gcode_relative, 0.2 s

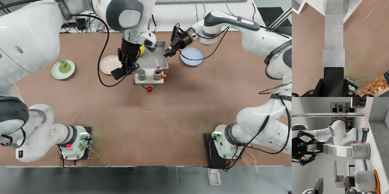R 434 -99 352, -66 75 0, 3 2 -100, 32. L 277 124 419, -24 31 -92, -78 -62 0, 28. Camera -54 20 937, 35 1 -94, -1 -100 -1

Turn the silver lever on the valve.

T1 G91 G1 X0.0 Y0.0 Z0.0 A0.0 B0.0 C0.0 S32.4
T2 G91 G1 X10.4 Y6.3 Z-0.1 A0.0 B-0.2 C-7.5 S0.0
